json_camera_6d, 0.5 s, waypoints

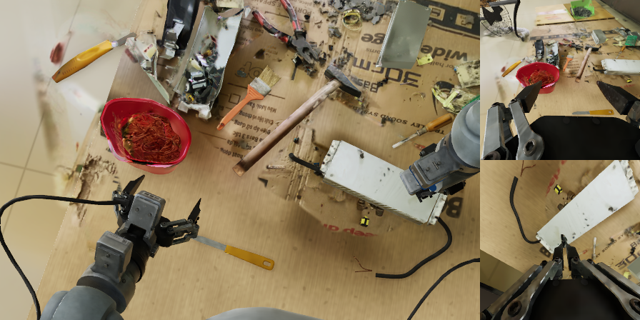R 349 43 1129, 0 27 96, -46 -86 24, 7. L -113 46 994, 31 -57 76, 92 37 -10, 101. Camera 1192, 0 -27 -96
{"right": {"position": [0.349, 0.043, 1.129], "rotation": [-0.890, 0.440, -0.120, -0.457, -0.857, 0.238], "gripper": 0.007}, "left": {"position": [-0.113, 0.046, 0.994], "rotation": [0.227, -0.736, -0.638, 0.924, 0.370, -0.097], "gripper": 0.101}}

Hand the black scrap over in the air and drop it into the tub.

{"right": {"position": [0.214, -0.004, 1.082], "rotation": [-0.880, 0.092, -0.467, -0.218, -0.950, 0.224], "gripper": 0.000}, "left": {"position": [-0.034, -0.010, 1.008], "rotation": [0.512, -0.541, -0.667, 0.574, 0.793, -0.204], "gripper": 0.030}}
